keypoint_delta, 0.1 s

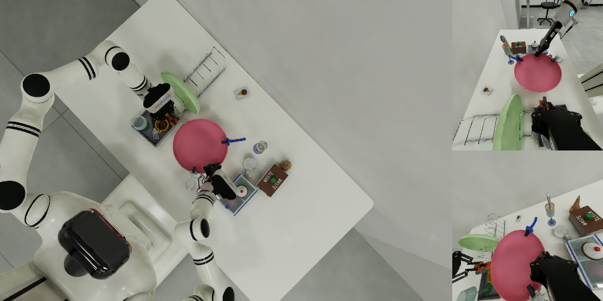R -14 1233 32, 19 81 56, 60 35 -72, 4. L -181 1205 202, 33 87 -36, -72 -2 -69, 11. Camera 1354, 1 100 7, 100 -1 0

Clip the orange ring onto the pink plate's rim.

R500500500503502497497499503 L502504501513501511497500496
